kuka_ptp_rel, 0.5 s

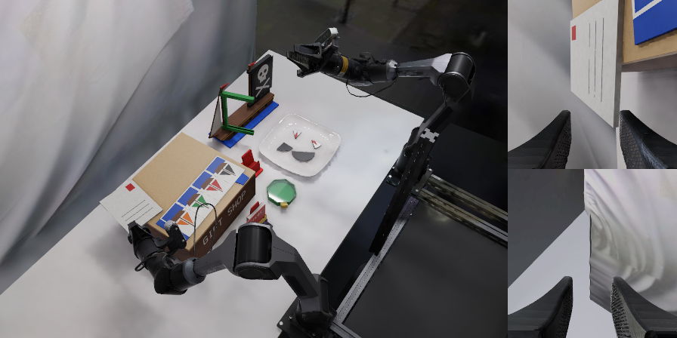R joints 8 80 -48 -37 -66 105, 355 -119 453, 62 65 44, 54 5 -84, 27. L joints 35 114 -60 77 -49 41, 472 420 155, 88 -31 -35, -36 4 -93, 36. Camera -109 693 1158, 36 -49 -79, -81 -59 0

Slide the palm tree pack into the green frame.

R: GRIP(27.2)
L: PTP_REL {A1 -0.48, A2 6.87, A3 -2.78, A4 -2.76, A5 -2.00, A6 5.23}
L: GRIP(35.7)
